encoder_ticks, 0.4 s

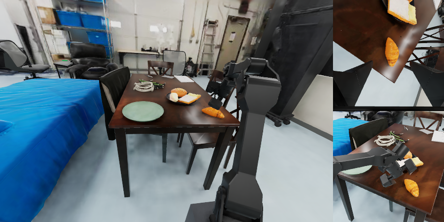R joints -23 123 109 -42 -3 -68, 512 -207 135, 54 -17 -82, 57 -64 51, 86. Camera -110 203 417, 86 -16 -48, -14 -99 8
1787,3453,3294,1573,2011,1271,86

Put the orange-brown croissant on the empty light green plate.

1786,3570,3396,1585,2050,1168,86
